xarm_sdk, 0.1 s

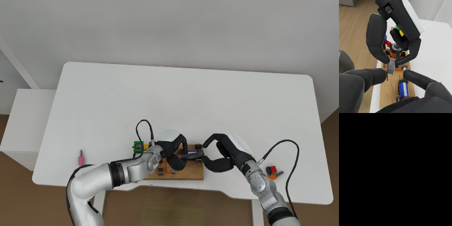R 326 -149 270, 13 81 -57, 99 -7 14, 25, tips -11 92 190, -11 132 194, -17 98 120, -37 101 116, -58 103 121. L 330 -85 206, -13 -50 -85, 98 -19 -4, 11, tips -6 90 194, -6 117 197, 5 92 124, 26 97 121, 46 101 126. Camera -3 -30 1193, 45 0 -89, 0 -100 0
right.set_servo_cartesian([326.4, -148.8, 269.6, 166.5, -54.0, 97.2])
right.set_gripper_position(219)
right.move_thumb(-11.1, 92.0, 190.1)
right.move_index(-11.2, 132.5, 193.7)
right.move_middle(-16.9, 97.9, 120.2)
right.move_ring(-37.5, 100.9, 116.2)
right.move_little(-57.9, 102.8, 120.6)
left.set_servo_cartesian([329.7, -85.4, 205.8, -177.5, 31.2, 80.2])
left.set_gripper_position(91)
left.move_thumb(-5.9, 90.1, 194.1)
left.move_index(-5.5, 116.8, 197.1)
left.move_middle(5.2, 91.9, 124.5)
left.move_ring(25.5, 97.3, 121.3)
left.move_little(45.6, 100.6, 125.9)

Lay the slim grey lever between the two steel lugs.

right.set_servo_cartesian([331.3, -145.4, 271.9, 177.4, -45.0, 89.5])
right.set_gripper_position(275)
right.move_thumb(-11.1, 92.1, 190.1)
right.move_index(-11.2, 132.4, 193.7)
left.set_servo_cartesian([332.2, -66.6, 197.7, -170.4, 22.1, 86.9])
left.set_gripper_position(0)
left.move_thumb(-5.9, 90.0, 194.2)
